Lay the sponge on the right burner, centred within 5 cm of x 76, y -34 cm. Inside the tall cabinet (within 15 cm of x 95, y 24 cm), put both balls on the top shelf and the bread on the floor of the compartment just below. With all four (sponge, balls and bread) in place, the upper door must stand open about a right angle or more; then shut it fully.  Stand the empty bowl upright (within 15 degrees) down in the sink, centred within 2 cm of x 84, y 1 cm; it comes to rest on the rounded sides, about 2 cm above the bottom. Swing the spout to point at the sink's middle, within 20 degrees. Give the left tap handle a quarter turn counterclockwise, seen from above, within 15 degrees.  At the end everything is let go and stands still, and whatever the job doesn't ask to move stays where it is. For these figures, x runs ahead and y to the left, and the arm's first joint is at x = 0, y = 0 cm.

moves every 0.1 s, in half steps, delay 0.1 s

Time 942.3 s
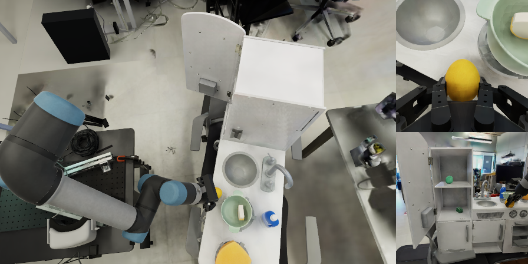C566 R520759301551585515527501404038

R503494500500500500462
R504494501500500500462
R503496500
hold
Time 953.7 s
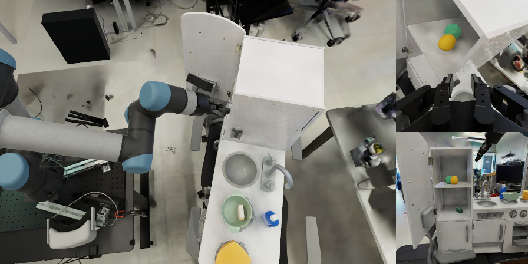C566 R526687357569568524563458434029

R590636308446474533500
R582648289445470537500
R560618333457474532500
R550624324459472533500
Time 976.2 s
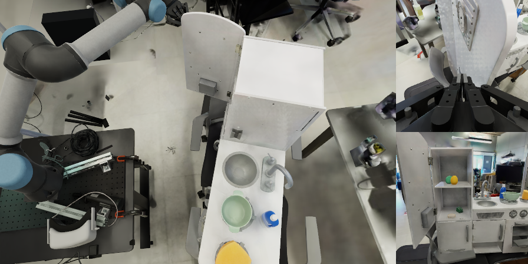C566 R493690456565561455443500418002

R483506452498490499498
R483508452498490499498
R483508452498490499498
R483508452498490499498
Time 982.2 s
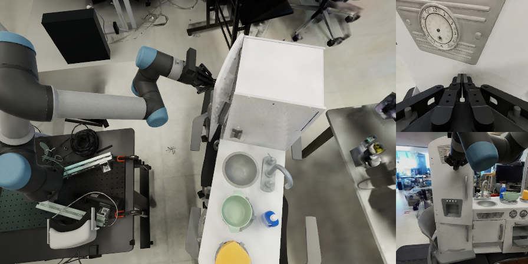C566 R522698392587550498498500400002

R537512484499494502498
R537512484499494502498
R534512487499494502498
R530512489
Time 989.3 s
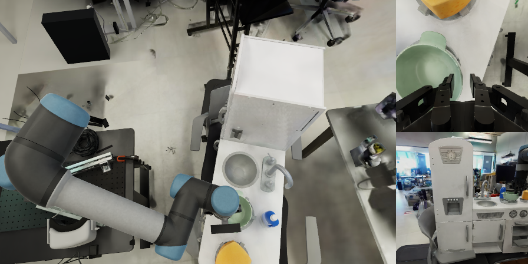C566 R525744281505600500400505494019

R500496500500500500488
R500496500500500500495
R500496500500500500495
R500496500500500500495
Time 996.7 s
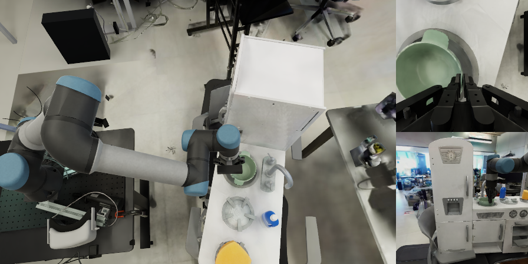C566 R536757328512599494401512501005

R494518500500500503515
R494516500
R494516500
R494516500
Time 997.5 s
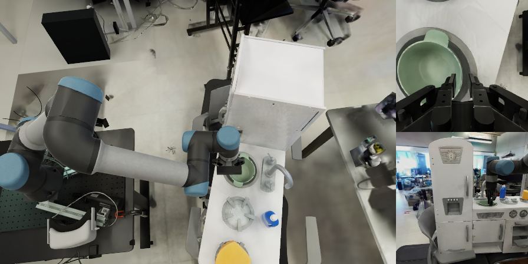C566 R535760328510599494401510501020

hold
R500470500
R500444500
R518414507501500498490
R536390513500498497490
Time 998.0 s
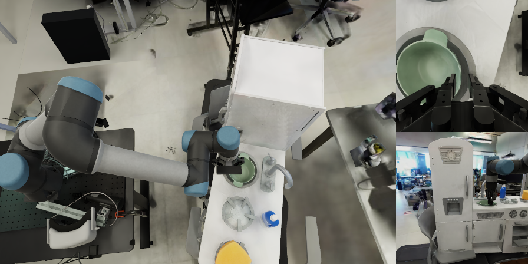C566 R534757328509599494400509501020

R566382524501496496480
R592382534502494494480
R604390538504494493489
R607404541504492493490
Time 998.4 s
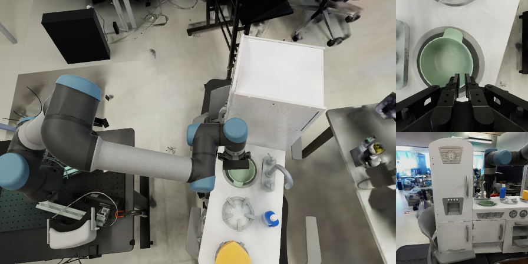C566 R541746331511599494401511500006

R581430532502494494500
R554452523501496496500
R531470513
R516482506
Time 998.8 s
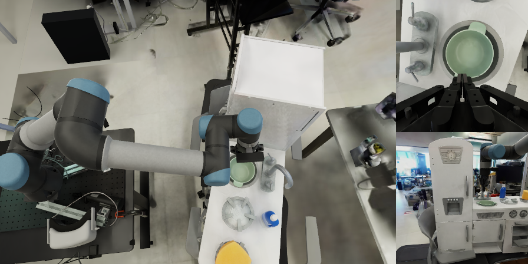C566 R551738335513599496401513497001

R507490504
R504492501
R503494500
R502496501
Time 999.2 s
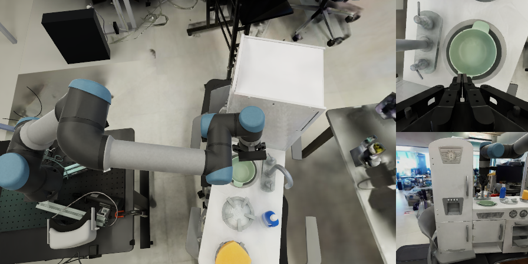C566 R553736335514599496401513497001

hold
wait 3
R523506504502496494499
R579518515508482481499
R646528529515466463499
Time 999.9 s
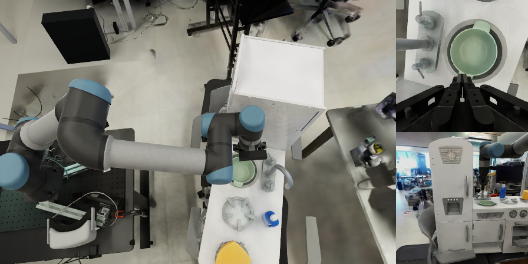C566 R554736336515599497401515496001

R698536542520450446499
R712536544519444437499
R682530539514450444499
R625520525509464458499
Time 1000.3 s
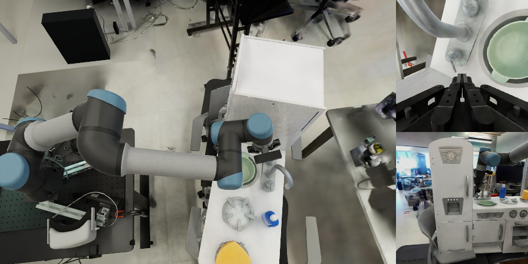C566 R574740341532594507407533482001

R575512514505478473499
R540506505502488486499
R520502498501494493499
R511500496
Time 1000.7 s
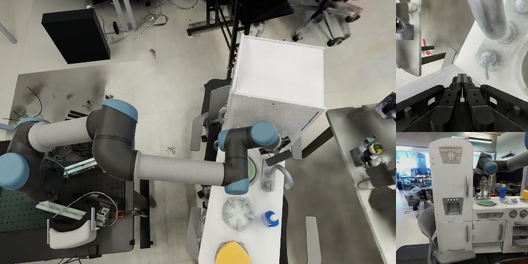C566 R586742344544589515416546472001

R507500495
R504500495
hold
hold
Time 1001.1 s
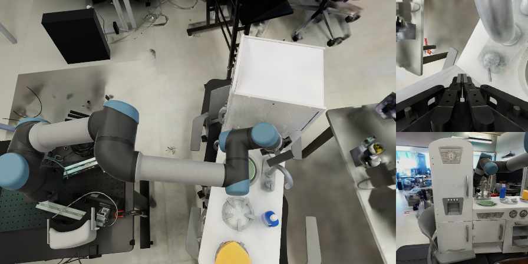C566 R587742343544588515416547471001

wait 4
R497512500
R497524500
R497534500
R499544502
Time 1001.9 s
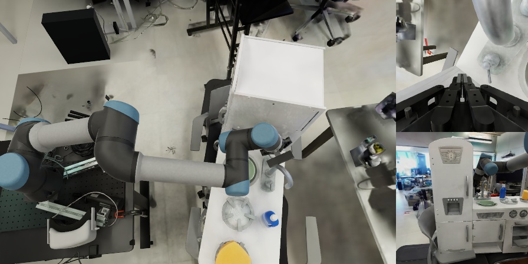C566 R587743343544588515416547471001

R499544502
R499540502
R499534502
R484526500
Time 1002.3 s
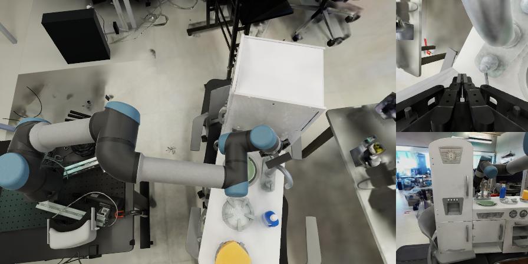C566 R587747343545588515417547471001

R473520498
R463514494
R463502494
R462496489
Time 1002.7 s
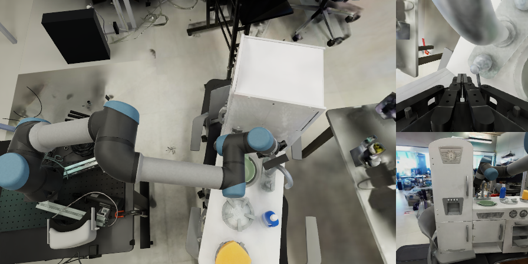C566 R584750343544589515416547471001

R460494485
R459494481
R458492478
R469492481
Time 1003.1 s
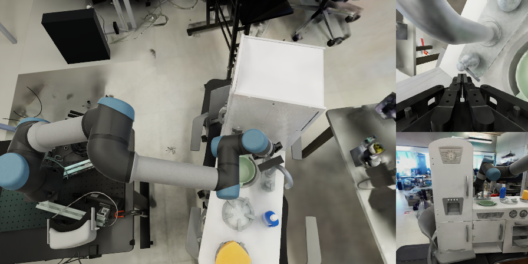C566 R580751341544589515416546472001

R471490478
R474490472
R476490472
R479490469
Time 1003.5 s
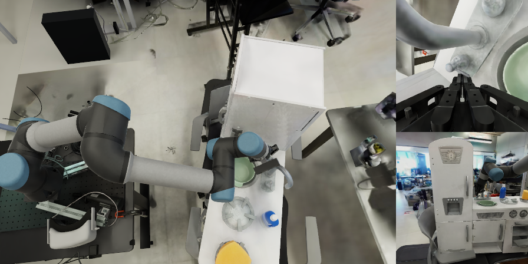C566 R576751338544589515416546472001

R485490469
R491490474
R495490478
R497490485
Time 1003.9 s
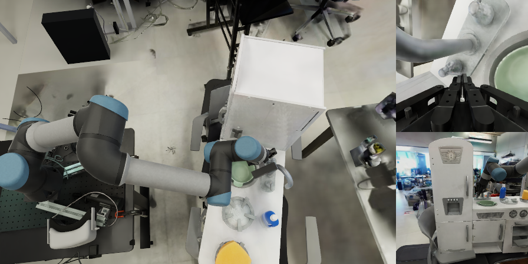C566 R574751335544589515416546472001

R498490490
R494464495
R490438499
R476408485498500499514
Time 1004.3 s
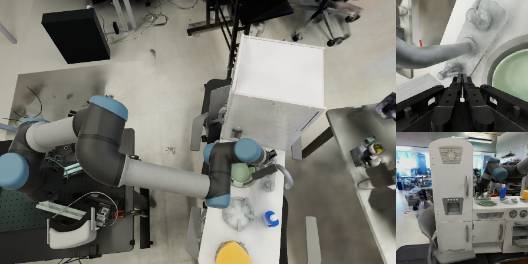C566 R574750333544589515416546472001

R461386469498498499514
R473374445493492496527
R491370427487486494527
R521376413479476490525
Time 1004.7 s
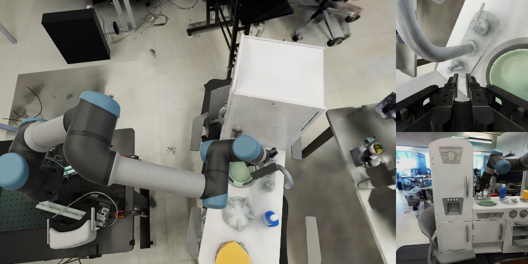C566 R571739330544589514417547470015

R548382407472470487523
R562390408470468485519
R568398411470468485518
R551428433477476491509
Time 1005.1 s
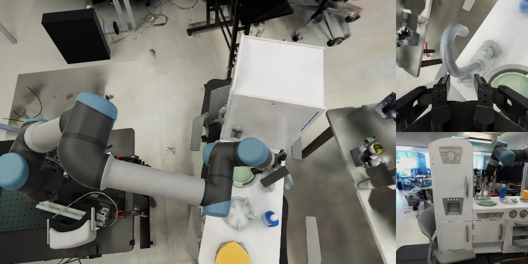C566 R575725319547588511423547457038

R536452455484484494507
R519474474490490497500
R510488488496496499500
R505496494
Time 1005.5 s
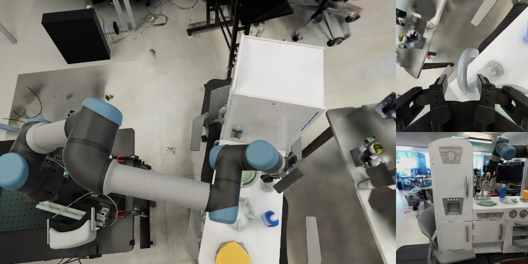C566 R580718313549587508428545447046

hold
hold
hold
hold
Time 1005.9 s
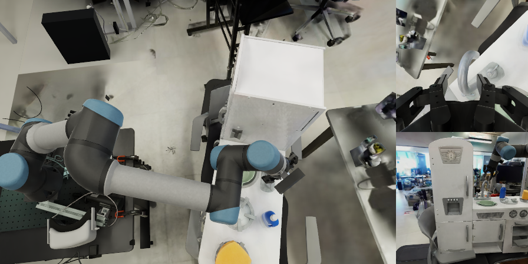C566 R581717312549587508429545446046

hold
R504510501
R510520503
R516530503
R519534506
R522536505
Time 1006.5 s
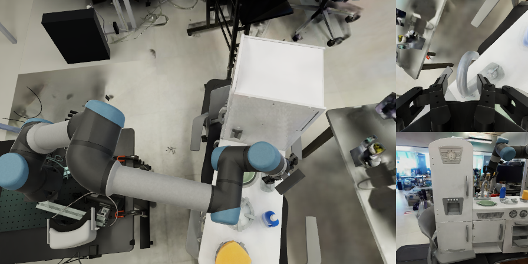C566 R582720312549587508428545447046

R523538507501502498500
R523540507
R522538508
R509528505510516501500
